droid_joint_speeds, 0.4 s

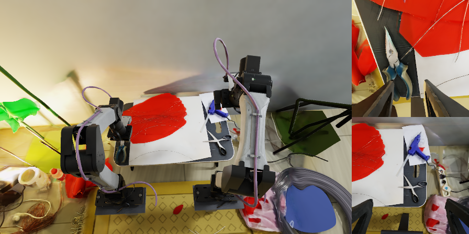R joints -13 73 90 -80 -7 -12, 270 -248 321, 47 3 -88, 3 -100 -1, 90. L joints 0 89 52 -51 0 7, 255 212 77, 3 0 -100, -11 -99 0, 37. Camera -180 -35 902, 56 -1 -83, -4 -100 -2

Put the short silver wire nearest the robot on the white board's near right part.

[0.00, 0.00, 0.00, 0.00, 0.00, 0.00, 0.00, -0.36, 0.36, 0.31, 0.04, 0.00, -0.41, 0.77]
